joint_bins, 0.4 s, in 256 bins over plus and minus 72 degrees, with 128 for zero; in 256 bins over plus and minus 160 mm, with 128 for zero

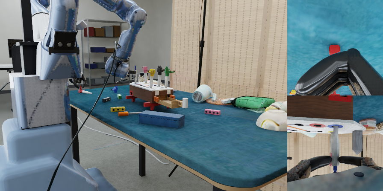R joints 83 -113 -6 -71 -61 70 -107, 416 114 156, 93 1 -37, -2 100 -2, 12, tips -5 99 110, -22 108 141, -25 79 89, -39 79 74, -58 82 68. L joints -14 -75 17 -57 67 63 -38, 280 558 35, 25 -52 -81, 90 43 0, 32, tips 4 94 123, 24 121 144, 24 77 86, 39 75 74, 56 75 66. Camera -234 -966 266, 54 82 -18, 84 -55 0

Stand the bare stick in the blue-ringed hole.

126 123 127 136 126 128 132 0 128 128 128 128 128 128 128 128 128 128 128 128 128 128 128 128 128 128 128 128 128 128 98 128 128 128 128 128 128 128 128 128 128 128 128 128 128 128
